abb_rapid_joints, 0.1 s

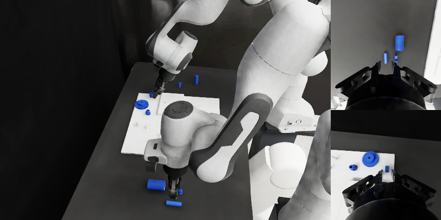R joints 10 28 -10 -127 105 173 -154, 558 -322 33, 45 6 -89, 13 -99 0, 28. L joints -10 -1 8 -157 -2 157 -46, 399 235 88, 1 -2 -100, 1 -100 2, 34. Camera 345 798 880, 11 -76 -64, -99 -15 0
T_ROB_R: MoveAbsJ [9.5,28.2,-10.3,-127.0,105.5,172.6,-154.2], vmax, fine, tool0;
T_ROB_R: g_MoveTo 28.4;
T_ROB_L: MoveAbsJ [-9.9,-0.6,7.8,-157.1,-1.8,157.5,-45.8], vmax, fine, tool0;
T_ROB_L: g_MoveTo 34.3;

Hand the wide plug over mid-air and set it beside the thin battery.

T_ROB_R: MoveAbsJ [12.1,28.2,-13.0,-127.6,104.9,171.4,-153.0], vmax, fine, tool0;
T_ROB_L: MoveAbsJ [-9.6,-5.2,7.8,-158.6,1.4,153.5,-49.1], vmax, fine, tool0;
T_ROB_L: g_MoveTo 34.5;
